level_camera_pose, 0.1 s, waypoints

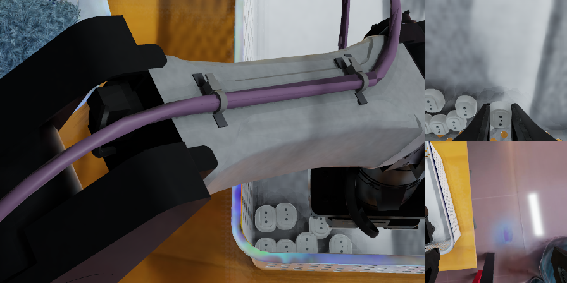R 324 470 162, 12 89 43, 96 0 -26, 90. L 124 737 207, 0 100 -2, 100 0 -2, 16. Camera 770, 0 94 34, 100 0 0
R581617290512589543596500474090 L531684302500600498600500498016

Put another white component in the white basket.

L530688302501600499600499497011
